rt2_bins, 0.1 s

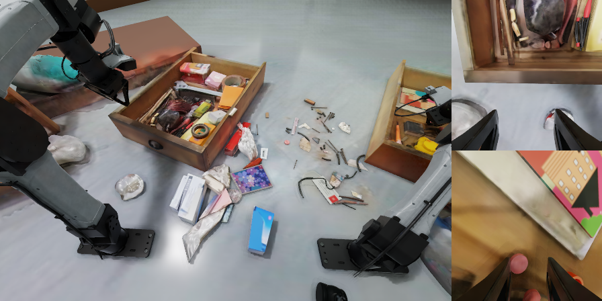R 463 -745 39, 38 -35 -86, 13 -89 43, 34. L 341 348 228, 20 1 -98, -39 -91 -9, 52. Camera -86 -7 557, 60 7 -80, 6 -100 -4

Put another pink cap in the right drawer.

0 128 128 128 128 128 128 165 128 128 128 128 128 128 121
